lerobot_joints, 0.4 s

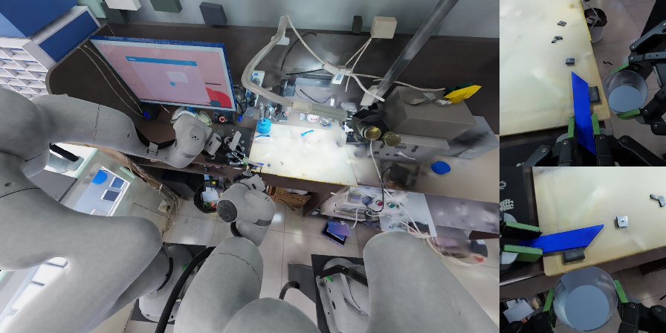R joints -63 -58 129 -141 13 181 85, 387 34 -11, 64 -17 -75, -25 -97 0, 69. L joints -126 -59 123 -134 1 156 108, 458 74 22, -14 -74 -66, -98 17 1, 22. Camera 64 3 724, 46 6 -88, 7 -100 -3
{"right_j1.pos": -63.0, "right_j2.pos": -58.4, "right_j3.pos": 128.8, "right_j4.pos": -141.2, "right_j5.pos": 13.0, "right_j6.pos": 181.0, "right_j7.pos": 84.6, "right_grip.pos": 79, "left_j1.pos": -125.7, "left_j2.pos": -59.3, "left_j3.pos": 122.6, "left_j4.pos": -133.5, "left_j5.pos": 0.7, "left_j6.pos": 156.3, "left_j7.pos": 107.7, "left_grip.pos": 25}

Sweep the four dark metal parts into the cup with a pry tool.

{"right_j1.pos": -63.0, "right_j2.pos": -58.4, "right_j3.pos": 128.8, "right_j4.pos": -141.1, "right_j5.pos": 13.0, "right_j6.pos": 180.9, "right_j7.pos": 84.6, "right_grip.pos": 34, "left_j1.pos": -122.8, "left_j2.pos": -58.1, "left_j3.pos": 121.2, "left_j4.pos": -137.9, "left_j5.pos": 1.9, "left_j6.pos": 157.8, "left_j7.pos": 107.5, "left_grip.pos": 0}
